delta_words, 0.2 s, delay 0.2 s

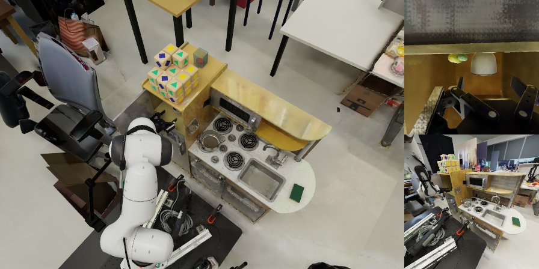R -184 1282 794, 62 19 77, -78 -1 63, 84. Camera 1515, 0 89 46, 100 0 0

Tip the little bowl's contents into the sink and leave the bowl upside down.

R left 1 down 5 away 3 cw 1 tipright 1 close 1
